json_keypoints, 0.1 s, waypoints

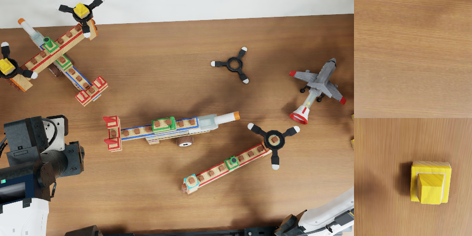R 266 -546 104, 4 -3 -100, -100 -5 -3, 58. L 216 282 208, 42 5 -91, 11 -99 0, 55. Camera 30 27 893, 36 -1 -93, -5 -100 -1
{"right": {"points": [262.0, -542.6, 223.9, 305.2, -544.4, 105.4, 227.4, -548.4, 102.7]}, "left": {"points": [166.6, 276.4, 316.9, 220.6, 244.8, 207.9, 212.3, 319.3, 208.0]}}

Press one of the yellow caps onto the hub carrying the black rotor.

{"right": {"points": [261.1, -542.0, 206.6, 299.3, -539.3, 86.5, 222.1, -541.7, 86.7]}, "left": {"points": [166.3, 276.3, 317.1, 220.3, 244.1, 208.1, 212.6, 319.3, 208.3]}}
